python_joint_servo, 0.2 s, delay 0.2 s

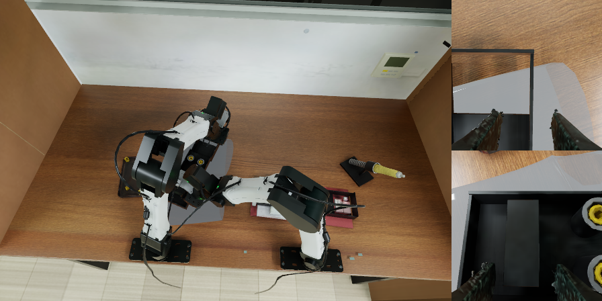R joints 64 111 62 -1 -1 -6, 201 185 59, 26 59 -76, 94 -34 6, 43. L joints -21 112 79 -31 0 0, 434 87 86, 42 -15 -90, -35 -94 0, 39. Camera -145 38 925, 52 1 -85, 5 -100 2
right.servo_j([1.123, 1.929, 1.080, -0.009, -0.019, -0.112])
right.gripper.move(0.043)
left.servo_j([-0.367, 1.954, 1.380, -0.541, -0.008, -0.002])
left.gripper.move(0.039)

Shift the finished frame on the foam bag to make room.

right.servo_j([1.122, 1.921, 1.109, 0.010, -0.001, -0.121])
right.gripper.move(0.044)
left.gripper.move(0.038)
